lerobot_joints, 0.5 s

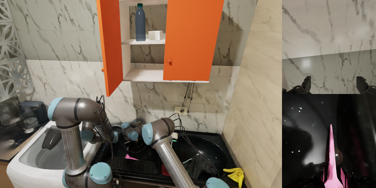R joints 130 -30 67 -120 -95 -39, 501 253 -100, -4 -15 -99, -98 18 1, 36. L joints 95 -84 143 -268 -81 2, 406 527 507, 84 24 48, -25 97 -5, 88. Camera -545 1 996, 90 14 -41, 15 -99 0
{"right_j1.pos": 129.8, "right_j2.pos": -29.5, "right_j3.pos": 66.8, "right_j4.pos": -120.0, "right_j5.pos": -95.2, "right_j6.pos": -38.9, "right_grip.pos": 42, "left_j1.pos": 95.5, "left_j2.pos": -84.5, "left_j3.pos": 143.4, "left_j4.pos": -268.3, "left_j5.pos": -81.0, "left_j6.pos": 2.3, "left_grip.pos": 100}

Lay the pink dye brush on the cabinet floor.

{"right_j1.pos": 129.9, "right_j2.pos": -28.7, "right_j3.pos": 66.1, "right_j4.pos": -119.5, "right_j5.pos": -95.4, "right_j6.pos": -39.3, "right_grip.pos": 42, "left_j1.pos": 95.5, "left_j2.pos": -84.5, "left_j3.pos": 143.4, "left_j4.pos": -268.3, "left_j5.pos": -81.0, "left_j6.pos": 2.3, "left_grip.pos": 100}
